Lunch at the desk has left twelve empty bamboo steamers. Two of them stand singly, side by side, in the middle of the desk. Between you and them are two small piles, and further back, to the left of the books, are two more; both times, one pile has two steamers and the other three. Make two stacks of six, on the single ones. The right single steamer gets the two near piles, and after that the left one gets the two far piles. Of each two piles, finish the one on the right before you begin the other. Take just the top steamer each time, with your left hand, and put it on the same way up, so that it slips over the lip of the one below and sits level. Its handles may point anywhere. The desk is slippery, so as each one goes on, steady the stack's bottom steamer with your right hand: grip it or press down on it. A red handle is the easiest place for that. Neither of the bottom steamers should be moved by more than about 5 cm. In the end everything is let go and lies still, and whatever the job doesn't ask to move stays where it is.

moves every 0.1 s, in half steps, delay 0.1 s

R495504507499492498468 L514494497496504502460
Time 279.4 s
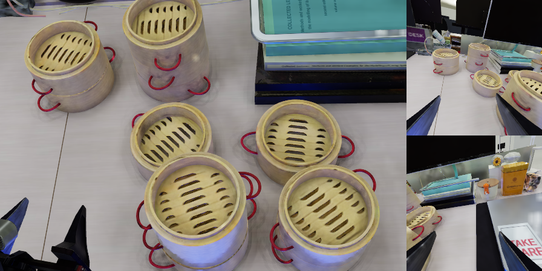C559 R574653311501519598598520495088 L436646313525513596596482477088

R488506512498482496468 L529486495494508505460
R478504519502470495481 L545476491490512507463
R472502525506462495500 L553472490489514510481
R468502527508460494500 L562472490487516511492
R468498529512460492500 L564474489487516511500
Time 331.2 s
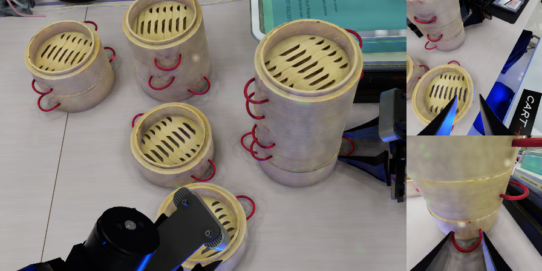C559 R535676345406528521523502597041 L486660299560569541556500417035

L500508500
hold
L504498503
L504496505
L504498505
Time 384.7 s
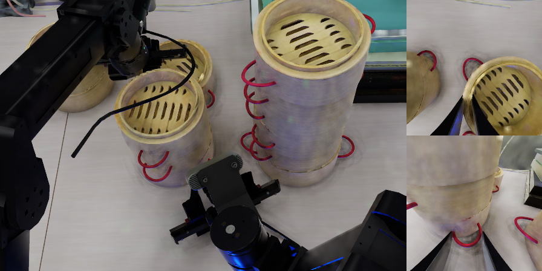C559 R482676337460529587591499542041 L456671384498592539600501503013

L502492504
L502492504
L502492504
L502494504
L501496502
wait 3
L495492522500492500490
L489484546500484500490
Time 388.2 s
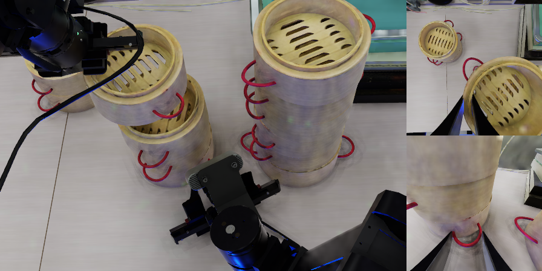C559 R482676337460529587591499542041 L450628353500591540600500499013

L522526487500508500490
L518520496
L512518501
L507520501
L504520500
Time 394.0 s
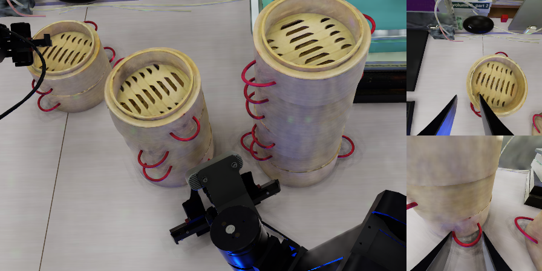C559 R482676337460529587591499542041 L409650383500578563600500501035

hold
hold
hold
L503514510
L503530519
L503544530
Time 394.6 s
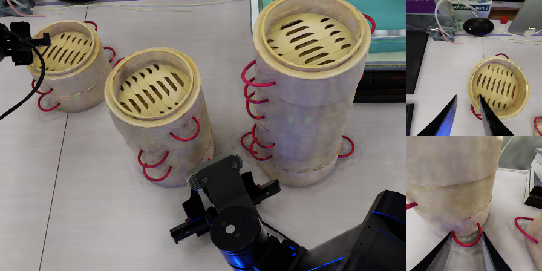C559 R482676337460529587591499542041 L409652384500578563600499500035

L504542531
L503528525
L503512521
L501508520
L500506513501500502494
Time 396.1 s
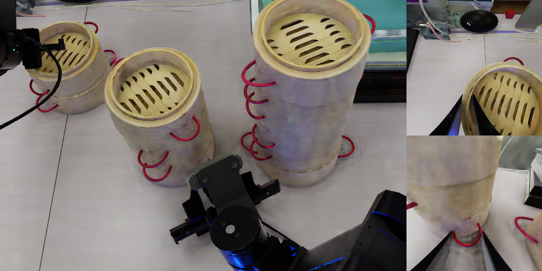C559 R482676337460529587591499542041 L409661390500578563600500500015

L500498500500500500485
L500486500
L500472500
L501462502
L500460500
L500472500
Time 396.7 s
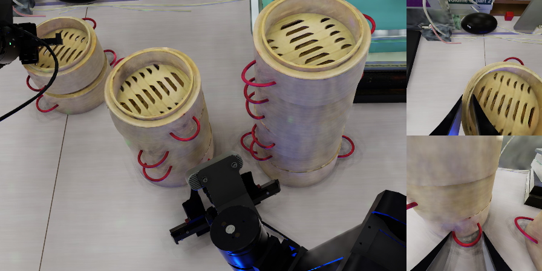C559 R482676337460529587591499542041 L409658390500579562600500500015

L500484500
L501492502
L499492503
L499492503
L499492503
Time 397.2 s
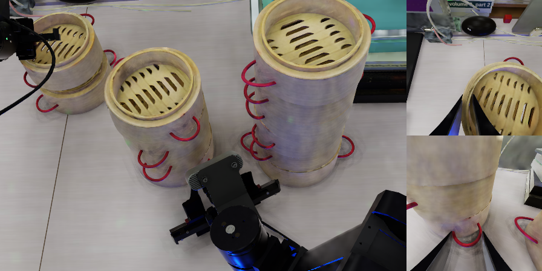C559 R482676337460529587591499542041 L409655390500579562600500500015

L499494503
L499494503
L501496502
L501496502
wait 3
L507484496
L512468492
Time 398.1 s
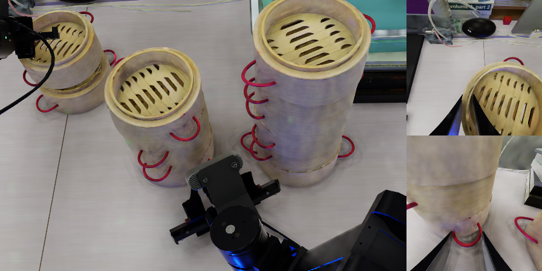C559 R482676337460529587591499542041 L409655390500578563600500500015

L520448486
L526440481
L532436473
L533434468
L538432464
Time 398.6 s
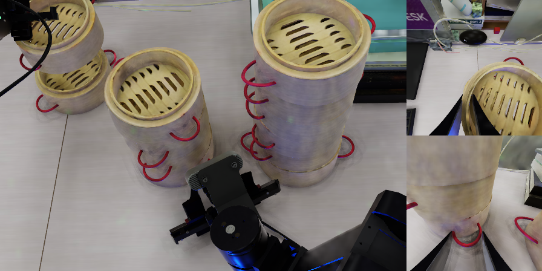C559 R482676337460529587591499542041 L415640388501577564600500499015

L542432459
L547438455496500500490
L550444451
L551458450494502501490
L550468451
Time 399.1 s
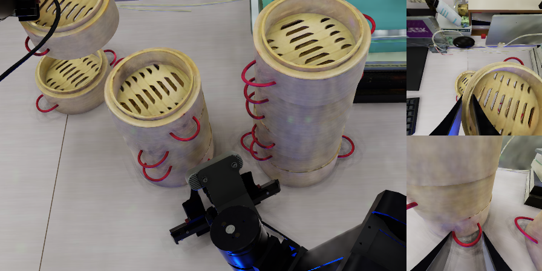C559 R482676337460529587591499542041 L426622379502576564600500497015

L535482463496502502490
L537488462496502502490
L544492454496504502490
L541500460495504503490
L541506460496506500490
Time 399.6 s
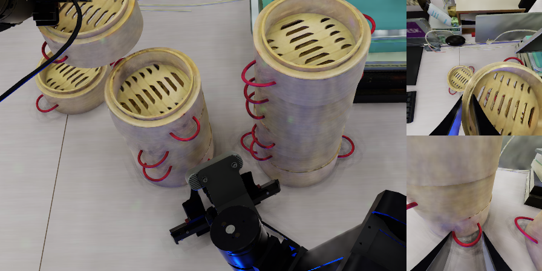C559 R482676337460529587591499542041 L438615369505577564600500493015

L543516457496506502490
L534512465
L536512469498508501490
L535520467498508501490
L528520475498506501490
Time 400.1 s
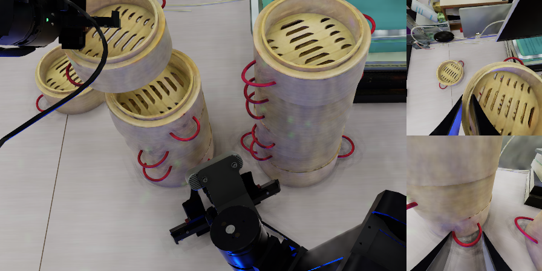C559 R482676337460529587591499542041 L447617360509577563599500486015

L524520481500506500490
L519522484501504502490
L517520485499504503490
L511516495
L504520500
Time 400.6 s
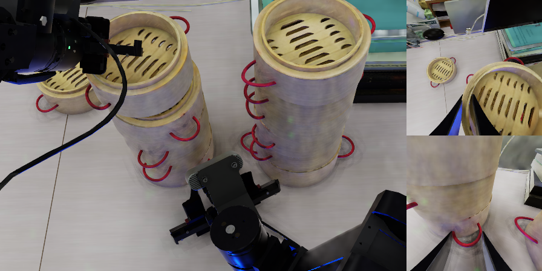C559 R482676337460529587591499542041 L454620354513577562598500479015

L503526501
L501524502
L499520503
L502520504
L502520504
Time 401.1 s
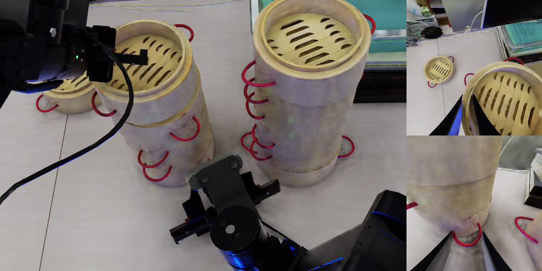C559 R482676337460529587591499542041 L454623354513577562598500479015

L504522503
L502518504
L499512503
L499508503
L498510501
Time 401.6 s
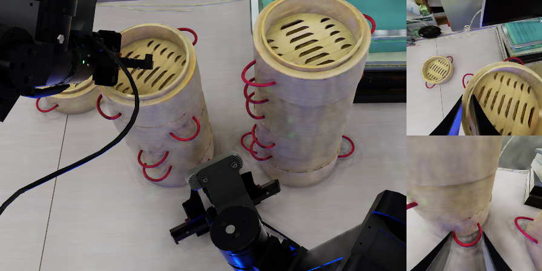C559 R482676337460529587591499542041 L455625355514577562598500479015

L498510501
L498508501
L498508501
L498506501
L498506501
L498506501
L498506501
L498506501
L498504501
L498502501498500501522
L498498501498500501522
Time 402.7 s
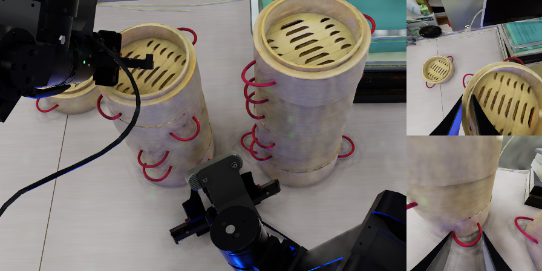C559 R482676337460529587591499542041 L455626355513577562598500480017

L499492498498500501517
L504486494
L503470488
L501456484
L498448474
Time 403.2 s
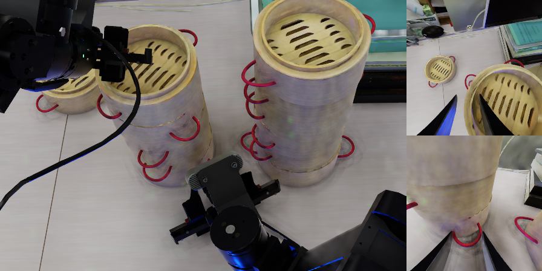C559 R482676337460529587591499542041 L455623355511578562598501481036

L499448465
L486460471
L472470485501500497500
L456490501503498496500
L452502512503498496500
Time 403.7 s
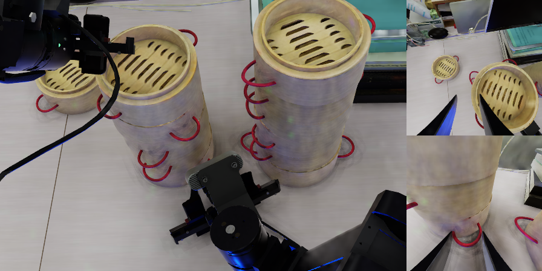C559 R482676337460529587591499542041 L452616352511578562598501482036

L451516522505498497500
L452526530505498497500
L467518523
L470518526505500497500
L466530530505500497500
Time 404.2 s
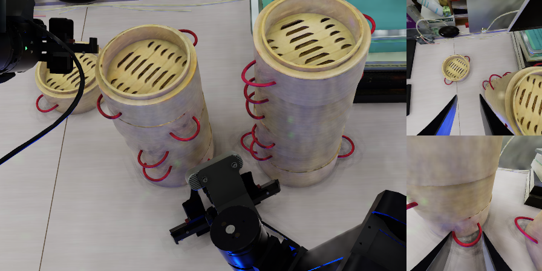C559 R482676337460529587591499542041 L439622357507577564599501488036

L462534532505500497500
L465536533508500498500
L466536535508500498500
L463540538507498496500
L478518524505500497500
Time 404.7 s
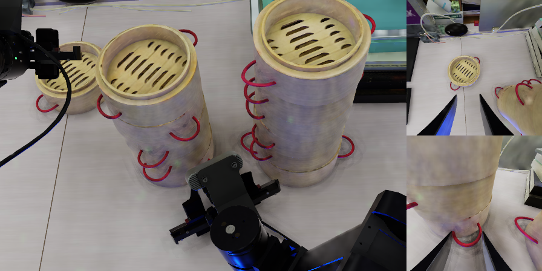C559 R482676337460529587591499542041 L429633364505575565600501491036

L481520525505502497500
L476530529508500498500
L466546535505498497500
L481522525
L482518527506500499500
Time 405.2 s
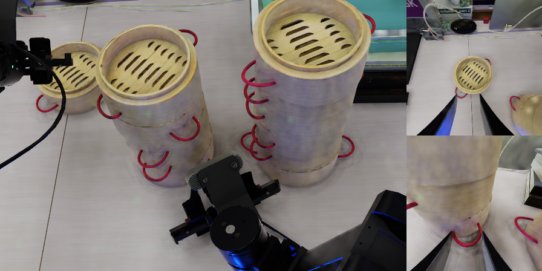C559 R482676337460529587591499542041 L420645371503574567600500495036

L477530531508500498500
L469540533506498499500
L473534531
L481522529508500498500
L486518522505502497500
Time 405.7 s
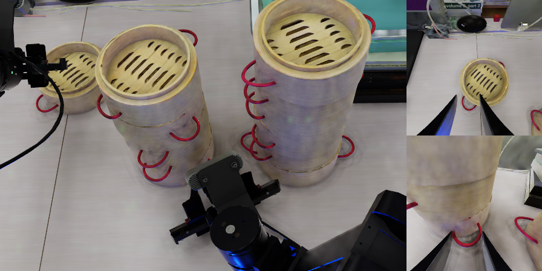C559 R482676337460529587591499542041 L414655378500573569600501499036

L489512519505502497500
L495502513
L497500512
L496502511
L496502511504502498500
